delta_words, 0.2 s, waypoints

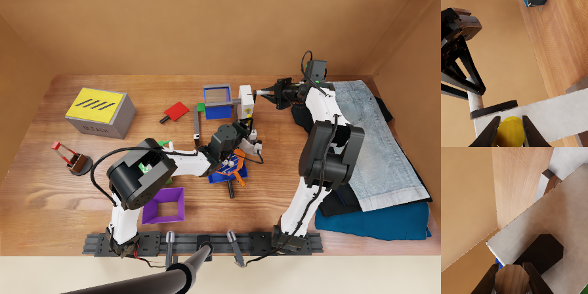R 165 623 551, -71 50 50, 7 76 -65, 18. L 107 662 446, 59 19 78, -25 97 -4, 16. Camera 805, 0 89 46, 100 0 0

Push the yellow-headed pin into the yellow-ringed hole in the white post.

R right 0 tipaway 0 close 4 L left 1 down 1 away 7 cw 1 close 16
